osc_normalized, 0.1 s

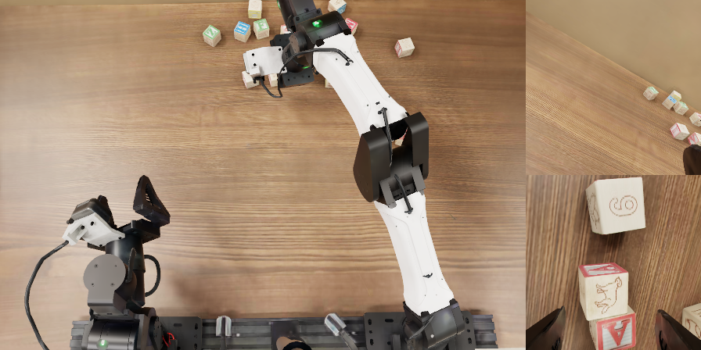R 543 -11 57, 29 27 -92, 92 19 34, 52. L 238 273 169, 98 15 -15, 20 -87 45, 91. Camera 29 33 893, 31 0 -95, -2 -100 -1

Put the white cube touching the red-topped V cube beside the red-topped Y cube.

[0.006, 0.003, -0.015, 0.000, 0.000, 0.000, -0.16, 0.000, 0.000, 0.000, 0.000, 0.000, 0.000, -1.00]
